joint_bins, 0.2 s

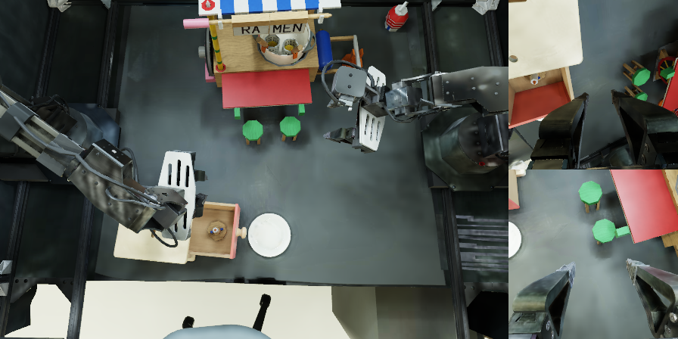R joints 1 -21 43 -13 32 21, 13 -119 172, 10 59 -80, 99 -17 -1, 59. L joints -35 2 17 22 76 144, -126 136 164, 33 -16 -93, 94 -6 35, 26. Camera -239 26 818, 22 1 -97, 2 -100 -1

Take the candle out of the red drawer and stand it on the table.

106 117 133 148 133 96 255 130 137 123 113 123 127 114
